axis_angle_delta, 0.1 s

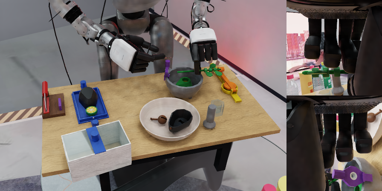R 76 29 334, -6 99 -13, 100 5 -4, 34, tips 5 91 209, -10 171 199, -14 78 131, -32 79 122, -51 87 115. L 141 154 272, 34 -43 -84, -72 46 -52, 3, tips -58 -110 197, -68 -151 184, -50 -79 119, -66 -78 108, -83 -83 96. Camera 949 -281 874, -76 22 -62, 28 96 0

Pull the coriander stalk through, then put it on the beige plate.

right position: 0.0 0.0 0.0; rotation: 0.06 0.37 -0.93 0.1; gripper: 3.5; thumb: 0.0 0.0 0.0; index: 0.0 0.0 0.0
left position: -0.3 -0.9 0.2; rotation: -0.03 -0.63 -0.78 1.0; gripper: 0.0; thumb: 0.0 0.0 0.0; index: 0.0 0.0 0.0
